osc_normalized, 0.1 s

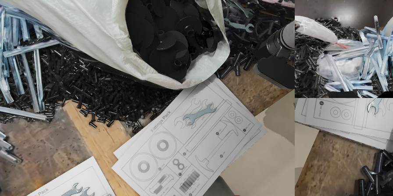R 308 -429 62, 19 -5 -98, 89 43 15, 28. L 529 317 183, 80 -23 -56, -28 -96 0, 62. Camera 176 28 931, 23 -16 -96, -57 -82 0

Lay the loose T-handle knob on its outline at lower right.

[-0.006, 0.011, -0.033, 0.019, -0.025, 0.004, 0.10, 0.000, 0.000, 0.000, 0.000, 0.000, 0.000, -1.00]
